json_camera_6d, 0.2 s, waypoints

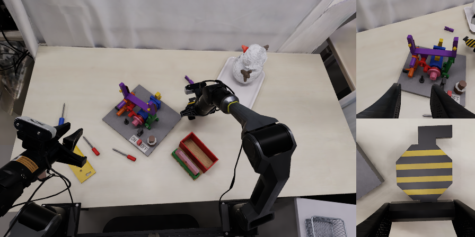R 76 -20 902, -17 27 95, 93 -27 25, 60. L -269 31 564, 26 -48 84, 91 41 -4, 29. Camera 859, 11 -41 -91
{"right": {"position": [0.076, -0.020, 0.902], "rotation": [-0.324, -0.923, 0.207, 0.930, -0.271, 0.248], "gripper": 0.060}, "left": {"position": [-0.269, 0.031, 0.564], "rotation": [0.323, -0.775, -0.543, 0.911, 0.410, -0.043], "gripper": 0.029}}

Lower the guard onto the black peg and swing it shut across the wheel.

{"right": {"position": [0.046, -0.006, 0.876], "rotation": [-0.254, -0.942, 0.221, 0.953, -0.204, 0.226], "gripper": 0.018}, "left": {"position": [-0.269, 0.031, 0.564], "rotation": [0.323, -0.776, -0.543, 0.911, 0.410, -0.044], "gripper": 0.029}}
